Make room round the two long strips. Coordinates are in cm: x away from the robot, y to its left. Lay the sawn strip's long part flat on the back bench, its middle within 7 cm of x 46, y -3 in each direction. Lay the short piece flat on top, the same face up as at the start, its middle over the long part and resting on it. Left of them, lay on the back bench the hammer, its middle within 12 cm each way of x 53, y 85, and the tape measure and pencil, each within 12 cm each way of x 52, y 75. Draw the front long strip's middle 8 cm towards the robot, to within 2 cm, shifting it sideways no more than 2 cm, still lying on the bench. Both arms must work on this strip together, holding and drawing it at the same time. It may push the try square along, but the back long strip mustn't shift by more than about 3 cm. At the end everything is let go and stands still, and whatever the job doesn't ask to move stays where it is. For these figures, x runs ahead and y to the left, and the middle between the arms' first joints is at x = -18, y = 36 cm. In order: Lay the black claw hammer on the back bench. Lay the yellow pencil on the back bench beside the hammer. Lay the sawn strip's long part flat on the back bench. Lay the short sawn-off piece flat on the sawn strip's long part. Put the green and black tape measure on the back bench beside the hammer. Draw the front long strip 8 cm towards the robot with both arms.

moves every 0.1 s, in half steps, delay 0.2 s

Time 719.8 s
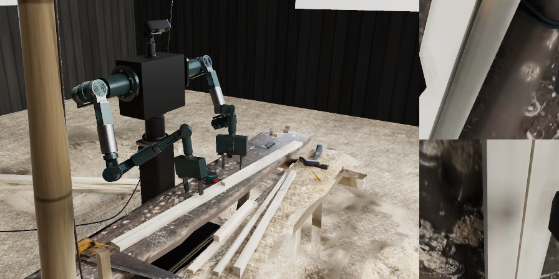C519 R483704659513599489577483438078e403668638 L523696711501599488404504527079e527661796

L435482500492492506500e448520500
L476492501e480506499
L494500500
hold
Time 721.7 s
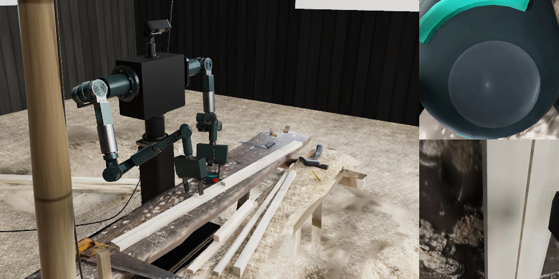C519 R483704659513599489577483438078e403668638 L502708708496598479402500519064e510671801

L502464501
L502428501
L521416500499484502490
L540416502499466502490e490490465
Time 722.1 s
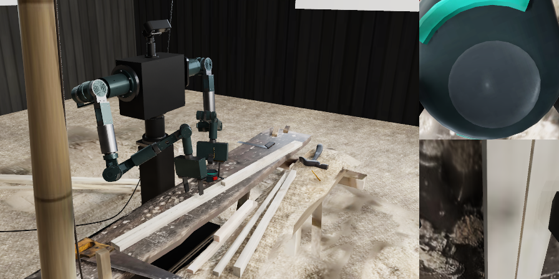C519 R483704659513599489577483438078e403668638 L502703709496598480402500520064e510670799

L556418508498470499490e504484467
L568418510497478500490
L541452504499488502490
L511488499
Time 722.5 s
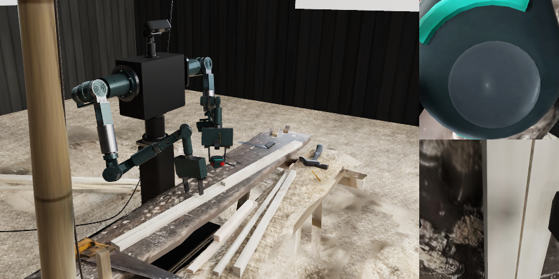C519 R483704659513599489577483438078e403668638 L512685711499598479400499501064e510667792

hold
hold
hold
L511508499501502498490e509498502
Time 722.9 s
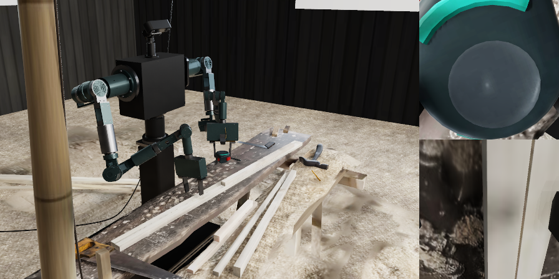C519 R483704659513599489577483438078e403668638 L516681711500598479400499497064e513666790

L547526497505506497490e532492509
L594546501512508495490e561480515
L643556508515508494490e584468521
L683554519514508496490e600456530
L716542533510502498490e608442536
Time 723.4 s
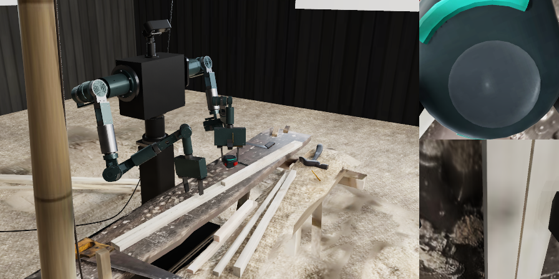C519 R483704659513599489577483438078e403668638 L529688710500599485400501503064e521662793

L734522548503496500490e607432541
L735496560496492502490e600424543
L715474564490488502490e584424540
L686462562486488501490e568432537
